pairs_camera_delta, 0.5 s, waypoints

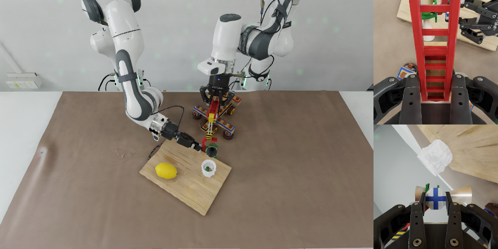R 49 96 919, 86 49 -9, 16 -10 98, 36. L 112 -62 885, -7 81 58, -97 -19 15, 32. Camera 897, 1 -59 -81

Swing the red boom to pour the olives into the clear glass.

R: position x=-7 y=-11 z=+2 rotation rx=-25.0 ry=-4.7 rz=+5.0 grip=-36 | L: position x=-1 y=-1 z=+0 rotation rx=+0.0 ry=+0.0 rz=+0.1 grip=-32
